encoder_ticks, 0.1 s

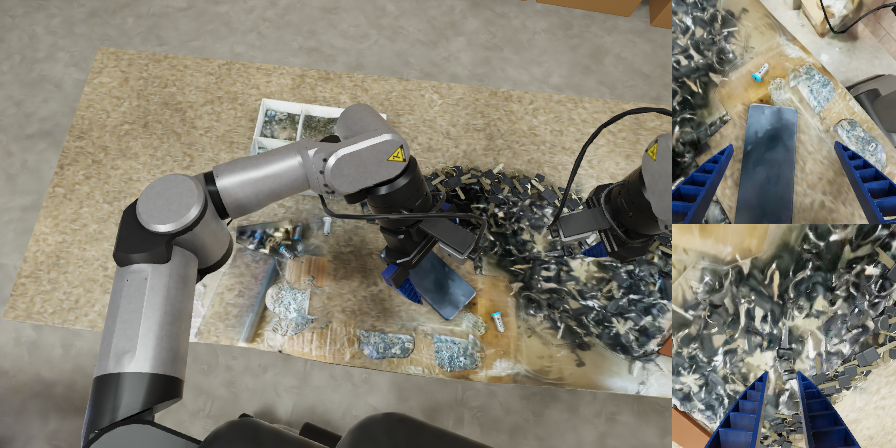R joints -102 -49 97 -43 67 -83 -16, 519 -274 81, 0 0 -100, 87 50 0, 28. L joints -81 40 -59 -73 -66 -78 -26, 376 -42 85, -28 -56 -77, -93 36 8, 102. Camera 129 62 845, 34 10 -94, 33 -94 2
886,1489,3151,1562,2806,1108,1868,28,1130,2503,1377,1221,1301,1164,1754,102

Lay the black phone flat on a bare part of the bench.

886,1489,3151,1562,2806,1108,1868,27,1042,2488,1297,1234,1283,1160,1751,102
